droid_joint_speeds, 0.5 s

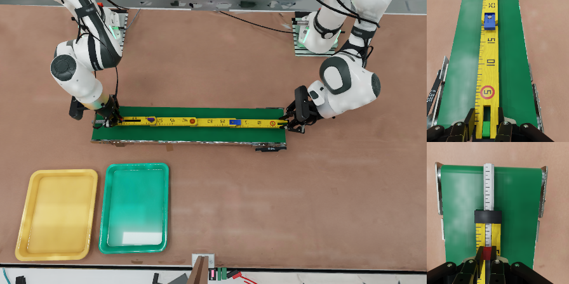R joints 24 6 -5 -138 7 145 103, 468 -346 112, -1 6 -100, -100 -1 1, 14. L joints -36 11 21 -137 -63 139 127, 469 301 102, -1 -55 -83, -100 1 0, 34. Camera 865 19 1036, -32 1 -95, -1 100 1

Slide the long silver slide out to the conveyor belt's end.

[0.00, 0.00, 0.00, 0.00, 0.00, 0.00, 0.00, 1.00, 0.00, 0.00, 0.00, 0.00, 0.00, 0.00, 0.00, 1.00]
